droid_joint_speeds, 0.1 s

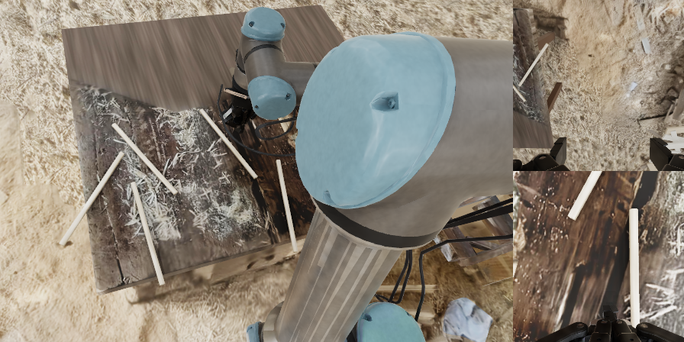R joints 77 -71 114 -134 -90 -28, 540 -290 41, 0 -1 -100, -26 97 -1, 0. L joints 72 -126 111 -103 -82 -16, 374 354 440, 49 -2 -87, 0 100 -2, 87. Camera 74 4 763, 40 -34 -85, -37 -91 19

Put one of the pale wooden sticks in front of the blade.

[0.00, 0.00, 0.00, 0.00, 0.00, 0.00, 1.00, 0.00, 0.00, 0.00, 0.00, 0.00, 0.00, 0.01]
